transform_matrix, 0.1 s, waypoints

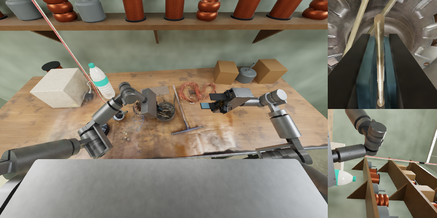R 367 -187 274, -12 98 16, -15 -18 97, 68. L 469 35 69, 17 -50 -85, 98 4 18, 3. Base. Head 0 54. Camera 77 1 633, 58 1 -82, 0 -100 -1
right matrix: -0.981 -0.155 -0.119 0.367 -0.090 -0.178 0.980 -0.187 -0.173 0.972 0.160 0.274; gripper: 0.068
left matrix: 0.053 0.984 0.173 0.469 0.868 0.040 -0.495 0.035 -0.494 0.176 -0.852 0.069; gripper: 0.003
base: 0.000 0.000 0.000
head: 0.000 0.949

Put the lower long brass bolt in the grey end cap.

right matrix: -0.981 -0.151 -0.120 0.368 -0.092 -0.185 0.978 -0.188 -0.170 0.971 0.168 0.274
left matrix: 0.061 0.984 0.170 0.468 0.870 0.031 -0.493 0.035 -0.490 0.178 -0.853 0.065; gripper: 0.024
base: 0.000 0.000 -0.001
head: 0.000 0.945
